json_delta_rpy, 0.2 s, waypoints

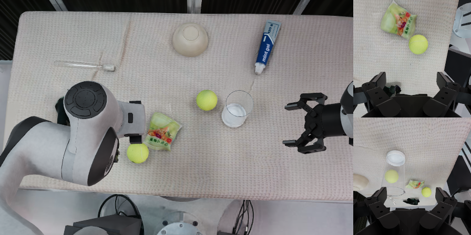R 407 -221 208, -3 64 -77, -100 -2 3, 85. L 315 207 200, 0 2 -100, -98 -19 0, 85. Camera 177 28 1090, 23 4 -97, 15 -99 0

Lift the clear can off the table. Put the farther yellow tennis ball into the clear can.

{"right": {"position": {"x": 25.5, "y": 5.9, "z": -32.7}, "rotation": {"roll": 8.8, "pitch": 0.3, "yaw": 2.5}}, "left": {"position": {"x": -7.1, "y": -17.6, "z": -34.9}, "rotation": {"roll": -0.6, "pitch": 0.5, "yaw": 3.9}}}
